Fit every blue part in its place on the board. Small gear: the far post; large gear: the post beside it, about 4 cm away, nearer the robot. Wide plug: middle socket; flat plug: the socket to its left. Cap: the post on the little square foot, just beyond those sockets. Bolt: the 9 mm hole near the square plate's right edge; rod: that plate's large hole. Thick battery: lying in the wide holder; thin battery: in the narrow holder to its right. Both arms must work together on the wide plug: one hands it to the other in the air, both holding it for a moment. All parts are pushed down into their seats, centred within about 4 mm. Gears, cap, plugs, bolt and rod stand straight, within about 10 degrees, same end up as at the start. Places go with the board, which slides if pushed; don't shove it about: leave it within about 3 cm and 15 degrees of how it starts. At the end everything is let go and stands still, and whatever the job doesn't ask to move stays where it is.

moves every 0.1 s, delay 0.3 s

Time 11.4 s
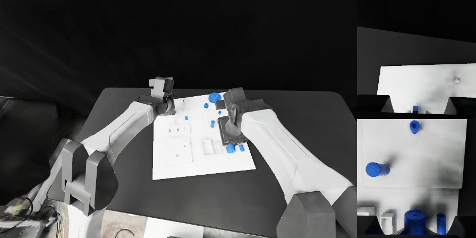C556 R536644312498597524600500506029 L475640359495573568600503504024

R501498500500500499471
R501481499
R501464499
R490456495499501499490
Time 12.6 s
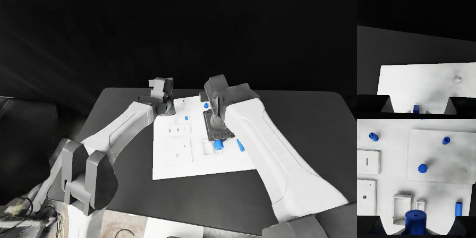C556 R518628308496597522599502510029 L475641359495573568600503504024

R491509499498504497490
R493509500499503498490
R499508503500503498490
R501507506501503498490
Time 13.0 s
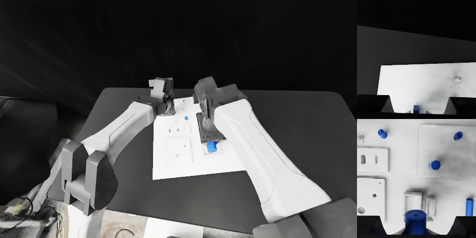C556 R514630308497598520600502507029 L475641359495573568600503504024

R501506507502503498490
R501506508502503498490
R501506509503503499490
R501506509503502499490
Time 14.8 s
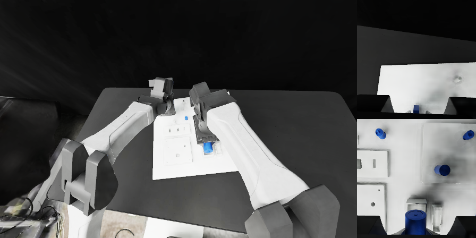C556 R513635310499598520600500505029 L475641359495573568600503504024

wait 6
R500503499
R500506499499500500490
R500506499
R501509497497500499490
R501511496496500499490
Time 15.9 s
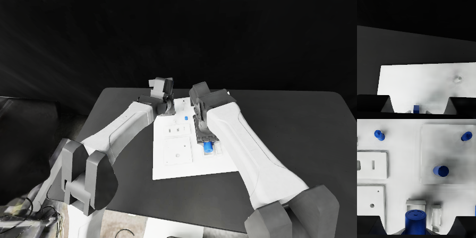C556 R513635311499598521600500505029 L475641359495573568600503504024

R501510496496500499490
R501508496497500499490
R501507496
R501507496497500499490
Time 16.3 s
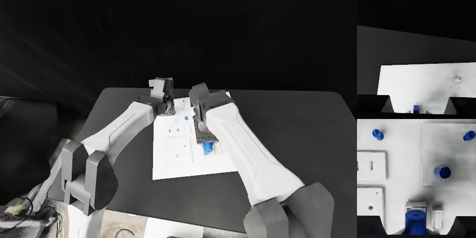C556 R513638311500598519600500505029 L475641359495573568600503504024

R501510495496500499490
R501512495496500499490
R502512494495500499490
R502508495497500499490
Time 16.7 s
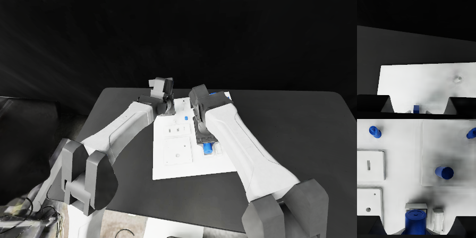C556 R513639311500598518600499505029 L475641359495573568600503504024

R501507495497500499490
R501508495497500499490
R501507495497500499490
R502510494496500499490
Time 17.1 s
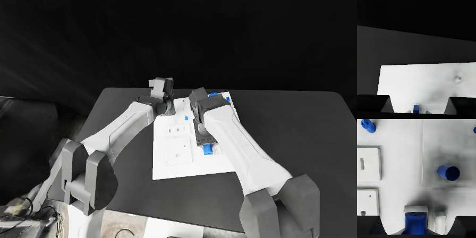C556 R513642310501599516600499505029 L475641359495573568600503504024

R500500500500500500490
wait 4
R500502500
hold
hold
hold
R500505500
R500505500
R500505500502500500490
R500506500504500501490
R500506500505500501490
R500506501505500501490
R501505501505500500490
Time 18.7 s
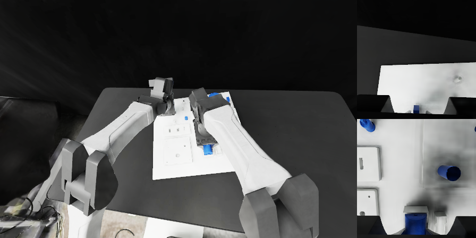C556 R513642310500599517600499505029 L475641359495573568600503504024

R501505501505500500490
R500504500504500500490
R500504500504500500490
R501504500
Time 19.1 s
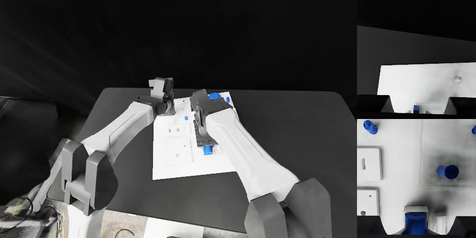C556 R513642310499598521600500505029 L475641359495573568600503504024

R501503500
R501502500
R501502500
R500500500500500500490
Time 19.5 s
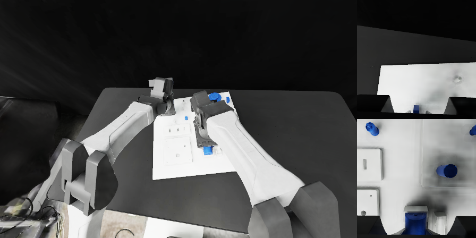C556 R513642310499597524600500505029 L475641359495573568600503504024

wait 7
R500500500500500500514 L500500500500500500476
R500500500500500500514 L500500500500500500476
R500500500500500500513 L500500500500500500489
L500500500500500500494
L500500500500500500494
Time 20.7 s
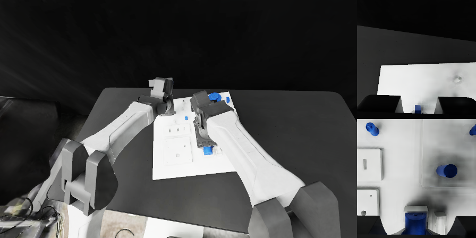C556 R513642310499597524600500505043 L475641359495573568600503504006

L500500500500500500494
hold
hold
R501485499
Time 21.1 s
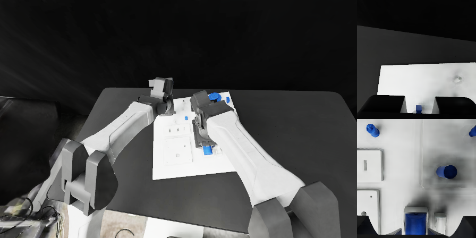C556 R513642311499597524600500505041 L475641359495573568600503504006

R501470499
R501464499
R512468494 L500485499
R523478487496499499500 L500470498
R527485482495498498500 L500464498
R537484483496497499493 L500461489499500501494
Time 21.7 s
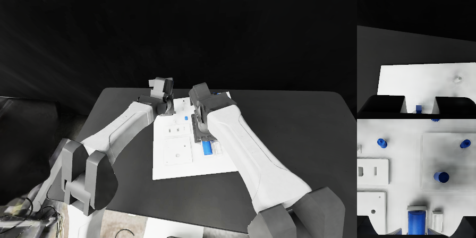C556 R512633314498596528600501505041 L475641359495573568600503504006

R543484483499496500493 L500466478498499503494
R544482484500495500500 L498473469496498505494
R543482487502495501496 L500484459494497508494
R539482492503494502494 L502496451492497509494
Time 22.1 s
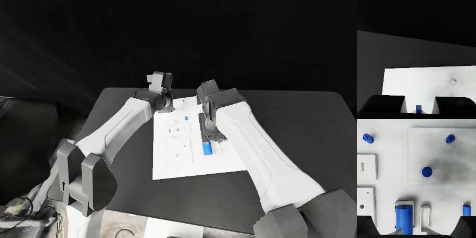C556 R523634310501598522600498504030 L474632357495574567600503504006

R537485491503493502500 L501505445491496511494
R526486494503493502500 L499507457492496509494
R523491497504494502500 L497506463494495508494
R519494500505494502500 L497504470495495507494
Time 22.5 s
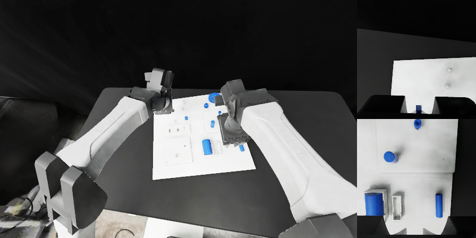C556 R537632306501598520600498505031 L475627345489576564599510505006

R517496501505495502500 L496504469496495508494
R514494501504496502500 L499501476497496506494
R508494505505496502500 L501505486499497504494
R502497507505496502500 L501507496500497502494
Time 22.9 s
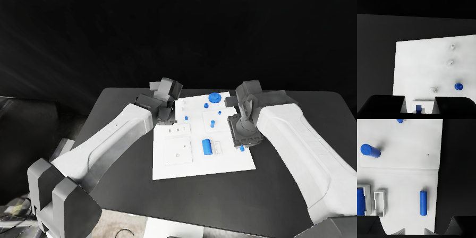C556 R545634305501598519600498507030 L475629336482578560598518506006

R499500507505497502500 L499509501
R499502506504497502500 L501509503
R500504504502498502500 L502511505
R500505504502498502500 L503514505501498500494
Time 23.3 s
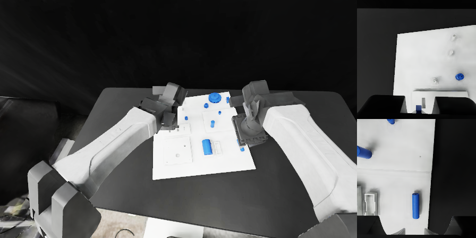C556 R547635308500597522600498508030 L475630333479579558598520507006

R501507504 L504516506
R501509504 L504519506
R501510501 L502520504
R501509499 L501520502
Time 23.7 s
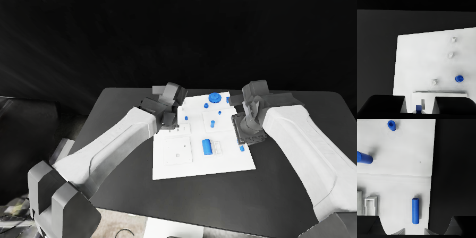C556 R547635310500597525600498509030 L476630334480578560598519508006

R501506498 L501520501
R501504497 L500520501498499502494
R501504497 L500520500498499502494
R501504497 L500520500498499502494
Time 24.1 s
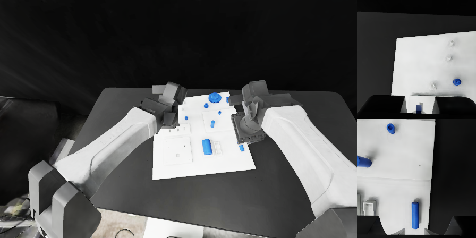C556 R547636311500597526600498509030 L477630335481577561598518508006

R500504497 L500520499497499503494
R500504497 L500518500497499502494
R500504497 L500517500498499502494
R500504497 L500518500498499502494
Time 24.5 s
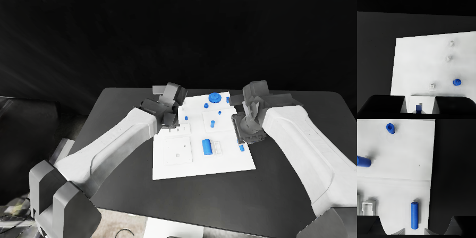C556 R547636311499597526600499509030 L477630335481577561598518508006

R500503497 L500518500497499502494
R500503497 L500518499497499503494
L500518499497499503494
L499517499497499503494
L499518499497499503494
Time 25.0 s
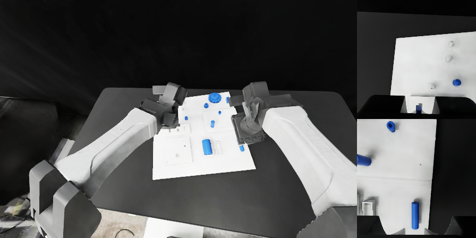C556 R547637310498597525600499510030 L477630335481577561598518508006

L500518499497499503494
L500518499497499503494
L500517499497499503494
L500518499497499503494
L500517499497499502494
L500518499497499503494
L500518499497499503494
L500518499497499503494
L500518499497499502494
L500518499497499502494
L500515499498499502494
L500512500
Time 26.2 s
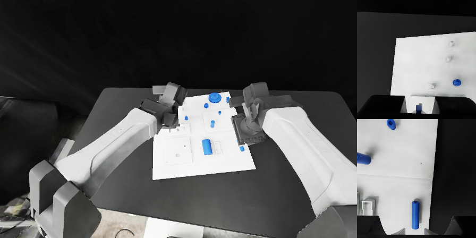C556 R547638310498597525599500510030 L477631335481577561598518508006

L500511500
L500511500
L500512499498500501494
L500513498497500502494
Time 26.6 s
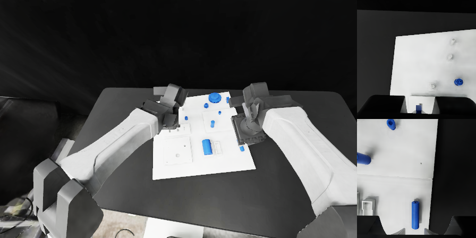C556 R547638310498597525599500510030 L476632335480577561598519508006

L500515497496500502494
L499518497496500502494
L499518496496500502494
L499519496495500502494
L499521496495500503494
L499521496495500502494
L499521496495500503494
L499520496495500502494
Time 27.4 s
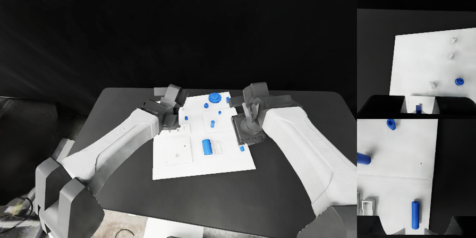C556 R547638310498597525599500510030 L476633335480578560598519508006

L499521496495500502494
L499522495495500503494
L499523495495500503494
L499523495495500503494
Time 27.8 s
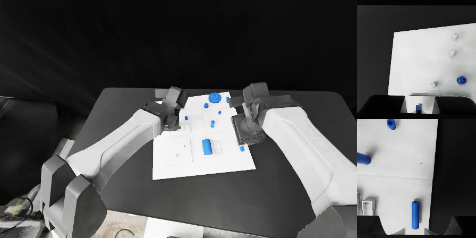C556 R547638310498597525599500510030 L476636335479578558598521508006

L499520496495500502494
L499520495495500502494
L499521495495500502494
L498524495495500503494
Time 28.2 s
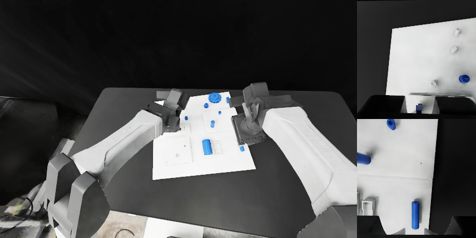C556 R547638310498597525599500510030 L476639334478579557597522507006

L500500500500500500494
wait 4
L500502500
hold
hold
hold
L501505500
L501505501
L502507501
L502509502
L503510502
L503512502
L503513502
L503515501
L502515500500500500494
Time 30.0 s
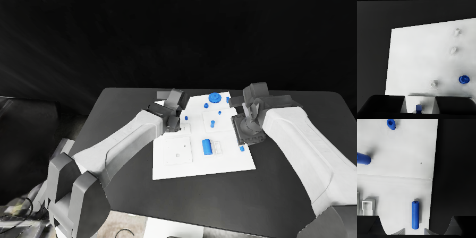C556 R547638310498597525599500510030 L476639335478579557597521508006

L502515500501500498494
L501515500503500496494
L501512499504500493494
L501512499505500491494
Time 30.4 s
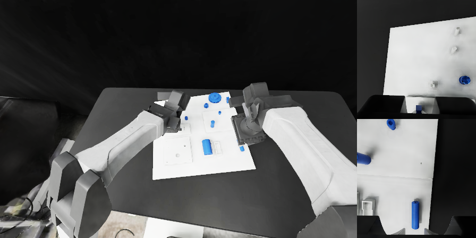C556 R547638310498597525599500510030 L476641335478579558597522508006

L502512498506500489494
L503511497505500489494
L502511497504500488494
L503511497502501490494
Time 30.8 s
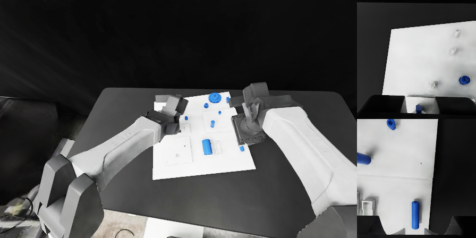C556 R547638310498597525599500510030 L476641335482575564598516510006

L503511497501501491494
L503511497500501494494
L503511497498501495494
L503511497498501496494
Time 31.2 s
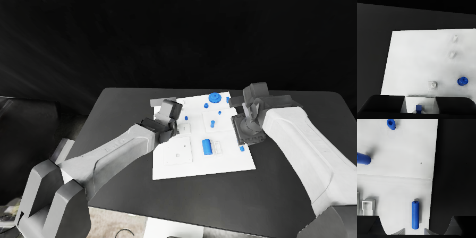C556 R547638310498597525599500510030 L476641335487572569599508511006

L503510497497501496494
L500500500500500500494
hold
hold
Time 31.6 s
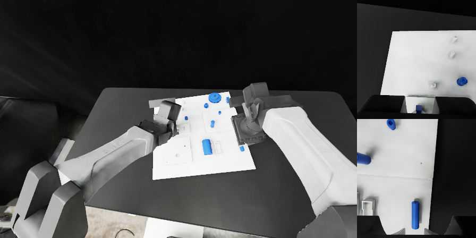C556 R547638310498597525599500510030 L476641335488571569599506511006

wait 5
L501501500500500500514
L500501500500500500513
L500500500500500500512
hold
hold
hold
hold
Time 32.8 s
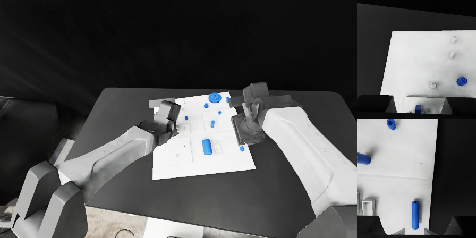C556 R547638310498597525599500510030 L476641335488571569599506510018

hold
L501486500
L501471500
L501468501
L508463505499508499500
L513463507498516498500
L520468508496523499500
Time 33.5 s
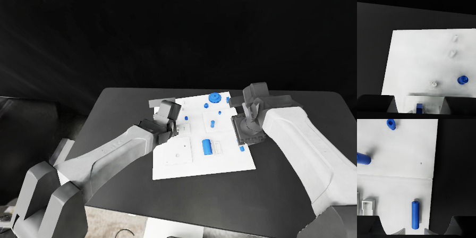C556 R547638310498597525599500510030 L476639334487572568599508510018

L523475509495527500500
R500507504 L526485510494529501506
R500515507 L528500509491530502506
R500515507 L519512502491522503505
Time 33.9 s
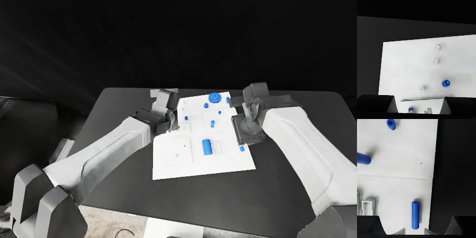C556 R547638310498597525599500510030 L482629338501573569600504494018

R500520508 L514519499490522504500
R500525507 L510518499490522504500
R500526505497500499500 L509511503493518503500
R500525503496500499500 L506510505496512502500
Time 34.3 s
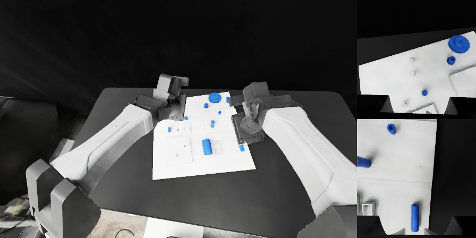C556 R547638312498596528599499510030 L489627341517576563596503471024

R500520502497500500500 L503511502498507502500
R500517501 L503512504499504501500
R500517501 L502512506
R500517501497500500500 L502511508
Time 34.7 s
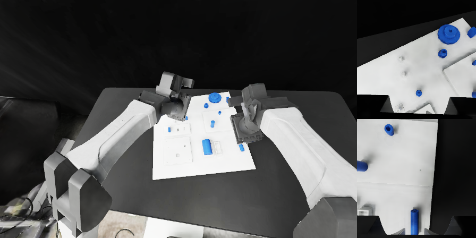C556 R547641313498596527599499510030 L492630343525578557591502458024

R500518500496500499500 L503510510
R500518500496500500500 L504507512503501500500
R500517500496500500500 L503504512503501499500
R500516500497500499500 L503501511503501499500
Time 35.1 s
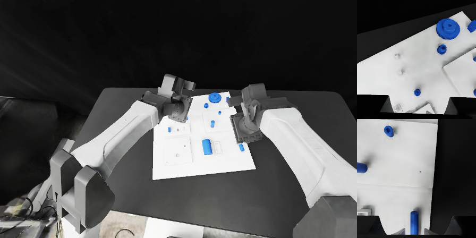C556 R547641313498596528599499510030 L492634343525580555590502456024

R500514500 L502501509503501500500
R500514500 L501501508
R500514500 L501501508
R500514500 L501501507
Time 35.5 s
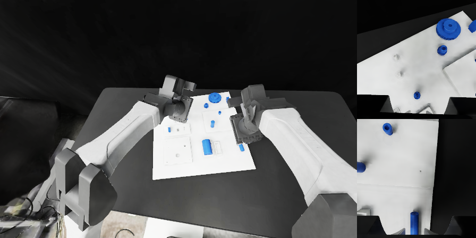C556 R547642313498596527599499510030 L493634344525579555590502456024

R500514499497500500500 L501502507
R500514500497500500500 L501502507
R500514500497500500500 L501501507
R500514499497500499500 L501502507
R500514499497500499500 L501502507
R500514499497500500500 L501502507
R500514499497500500500 L501501507
R500514499497500500500 L500502507
R500514499497500499500 L501502507
R500514499497500499500 L501502507
R500513499497500500500 L500502507
R500512499 L501502507
R500512499 L501502507
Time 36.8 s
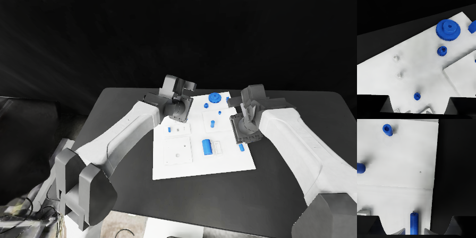C556 R547642313498596527599499510030 L493634344526579556590502456024

R500511499 L501502507
R500511499 L501502507
R500511499 L500502507
R500511499 L500501506
R500511499 L500500504
R500510499 L500498504
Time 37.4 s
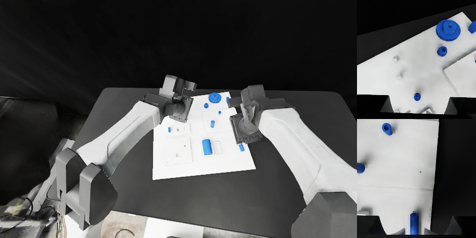C556 R547642313498596527599499510030 L493635345526579556590502456024

R500506500 L500497504
L499498504
R500499502 L499498503
R500499502 L499499502
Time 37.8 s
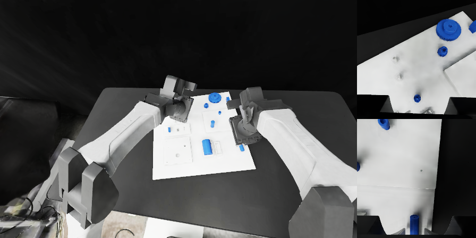C556 R547646313498597524599500510030 L493635345526579556589502455024

R500499501 L499499503
R500499501501500500469 L499499502
R500499502501500500469 L499499502
R500499501500500500483 L499499502
R500499500500500500489 L499499502
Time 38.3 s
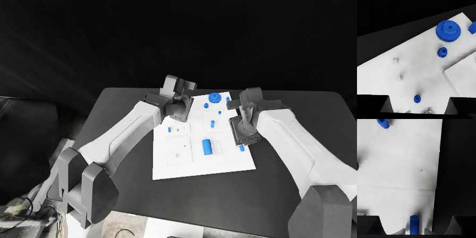C556 R547646313498597524599500510016 L494635345526579556589503455024

R500499500500500500489 L499499502
R500499500500500500489 L499499502
R499484500 L499499502
R498469500
R498464500
R487462496500501499490
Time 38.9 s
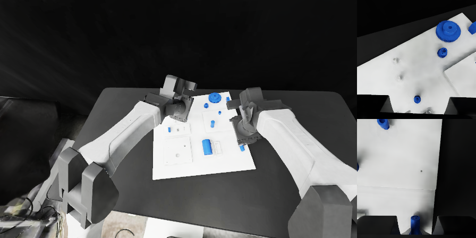C556 R547646313498597525599500510011 L493635345526579556589503455024

R476466487497501499490
R478473484496502499490
R469475483496502500490 L501506504
R465478482497504499490 L502512506
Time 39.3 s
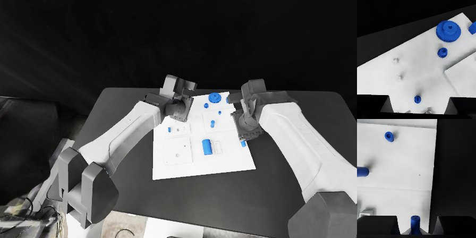C556 R546638314497597524600500510011 L493635346526578556589503455024

R463479481497505499490 L502518508
R472480486499504499490 L501515505
R475483491500505499490 L502513505
R479486496502505499490 L503510505
